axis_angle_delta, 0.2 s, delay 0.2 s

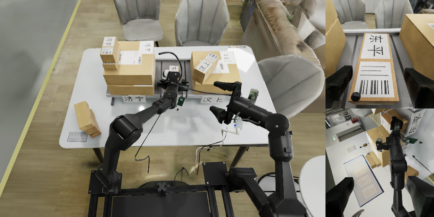R 227 -146 401, 68 65 -33, -48 6 -87, 83. L 474 -14 188, 87 -12 -48, -14 -99 0, 83. Camera -136 49 954, 50 0 -87, -1 -100 -1

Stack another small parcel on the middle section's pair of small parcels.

right gripper: 8.4
left position: -3.6 1.1 8.4; rotation: -0.89 -0.28 0.36 6.0; gripper: 8.4
